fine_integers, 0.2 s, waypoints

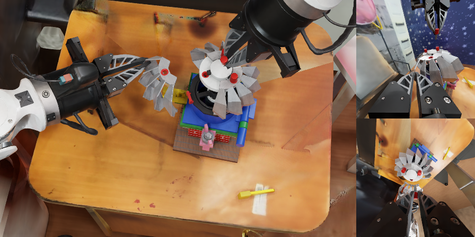R 453 -61 298, -4 46 -89, -92 -36 -14, 10. L 487 69 220, 47 -84 -26, -88 -41 -26, 1. Camera 95 19 924, 39 -1 -92, -2 -100 0
45282,-6079,29784,-22849,15149,4182,1018,48744,6949,22022,17098,-13538,15425,149

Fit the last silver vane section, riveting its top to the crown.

45942,-5155,29372,-22031,15329,5244,0,48889,6091,21878,16148,-12961,16163,0
